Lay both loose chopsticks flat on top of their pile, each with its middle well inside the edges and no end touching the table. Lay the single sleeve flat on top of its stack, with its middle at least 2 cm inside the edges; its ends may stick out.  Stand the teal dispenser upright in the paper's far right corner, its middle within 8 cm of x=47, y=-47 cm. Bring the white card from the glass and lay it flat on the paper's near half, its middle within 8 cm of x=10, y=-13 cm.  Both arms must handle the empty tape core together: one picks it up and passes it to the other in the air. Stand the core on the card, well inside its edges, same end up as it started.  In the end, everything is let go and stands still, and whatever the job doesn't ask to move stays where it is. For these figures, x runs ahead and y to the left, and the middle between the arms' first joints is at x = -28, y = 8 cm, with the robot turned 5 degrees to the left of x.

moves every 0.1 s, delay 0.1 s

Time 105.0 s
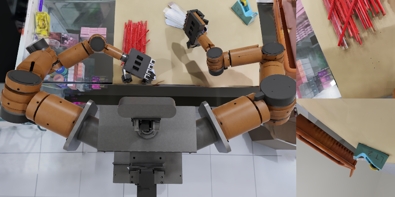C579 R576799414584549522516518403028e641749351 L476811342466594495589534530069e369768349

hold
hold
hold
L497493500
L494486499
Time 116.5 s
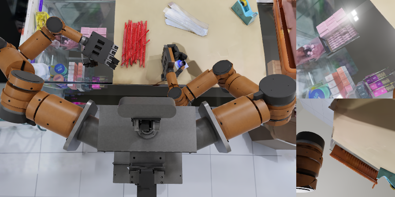C579 R545811367591540506499517402028e587766336 L430795361474596508595524522070e330754350

R500496500500501500520
R500497500500500500505
hold
hold
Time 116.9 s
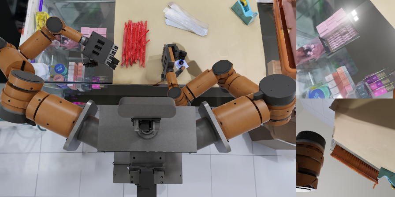C579 R545810366591540505498517402048e587765336 L430795361474596508595524522070e330754350

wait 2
R500494501
R500488501
R500482500
R500478499
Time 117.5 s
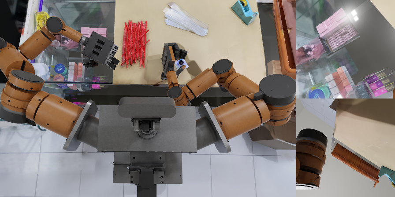C579 R545806367592540505498517402048e587764337 L430795361474596508595524522070e330754350

R505477504
R511477509
R526483519
R539489528
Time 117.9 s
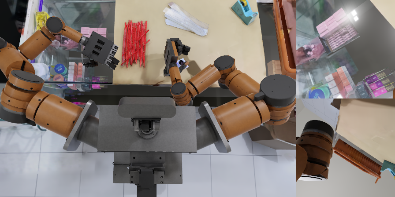C579 R550796370591540505498517402048e590761341 L430795361474596508595524522070e330754350

R544490530
R545490530
R540492528
R535493524
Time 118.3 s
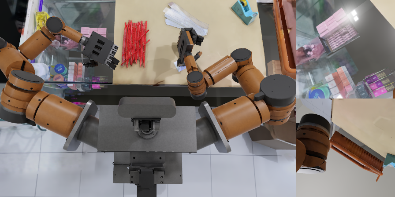C579 R566792381591540506498517402048e608759349 L430795361474596508595524522070e330754350

R524494516
R514497509
R506499504
R502500501
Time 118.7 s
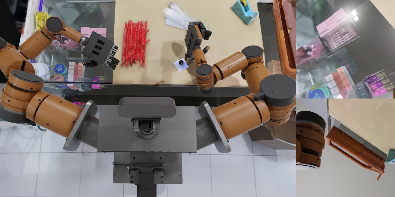C579 R578790388591540505498517402048e620757351 L430795361474596508595524522070e330754350

hold
hold
hold
hold
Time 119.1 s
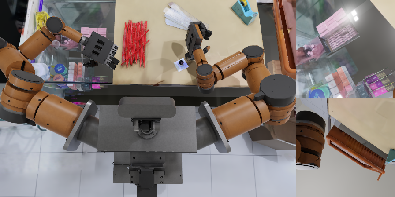C579 R578790388591540505498517402048e621757351 L430795361474596508595524522070e330754350

hold
hold
hold
hold
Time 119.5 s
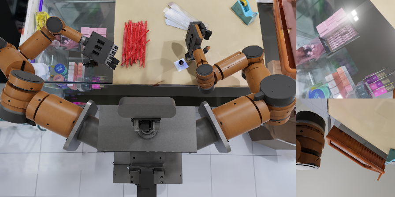C579 R578790388591540505498517402048e621757351 L430795361474596508595524522070e330754350

hold
hold
hold
hold
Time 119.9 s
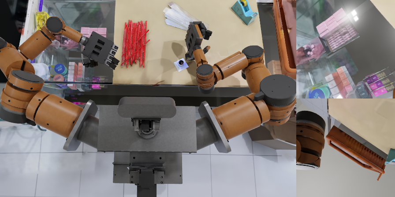C579 R578790388591540505498517402048e621757351 L430795361474596508595524522070e330754350

done
